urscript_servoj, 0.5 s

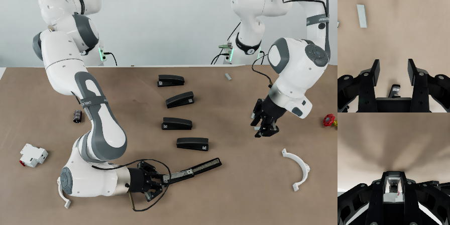R joints 5 65 18 -52 37 109 73, 705 -29 15, -21 73 -65, -96 -28 0, 29. L joints -9 4 -2 -127 -16 136 -89, 551 306 91, 7 -20 -98, 100 6 6, 48. Camera 1038 -34 891, -58 3 -81, 3 100 2
servoj([0.0858, 1.1357, 0.3114, -0.9128, 0.6468, 1.9068, 1.2669]) # right
rq_move(169) # right
servoj([-0.1588, 0.0703, -0.0306, -2.2251, -0.2839, 2.3819, -1.5524]) # left
rq_move(117) # left

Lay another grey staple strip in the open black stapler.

rq_move(254) # right
servoj([-0.1607, 0.0481, -0.0094, -2.3921, -0.0237, 2.4497, -1.6432]) # left
rq_move(124) # left
